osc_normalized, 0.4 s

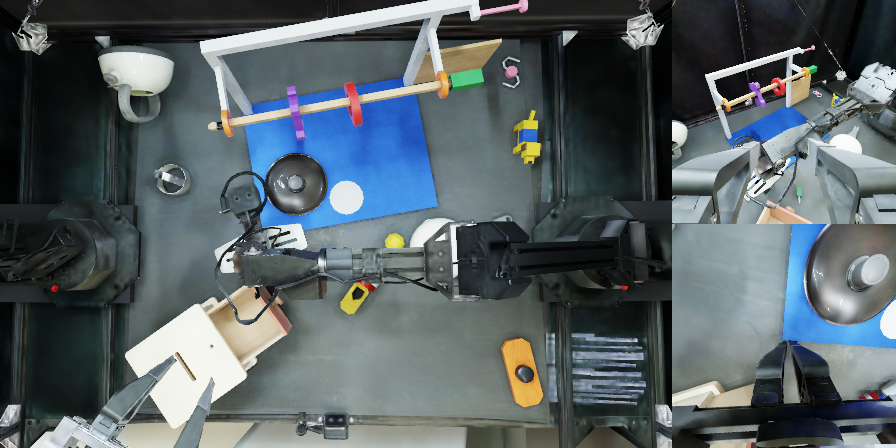R 23 126 15, 23 9 -97, 28 -96 -2, 0. L -128 149 394, 81 -47 -34, -50 -87 1, 40. Camera 3 -10 870, 6 1 -100, 0 -100 -1

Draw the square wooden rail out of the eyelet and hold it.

[0.018, 0.028, -0.001, 0.000, 0.001, 0.000, 1.00, 0.000, 0.000, 0.000, 0.000, 0.000, 0.000, -0.28]
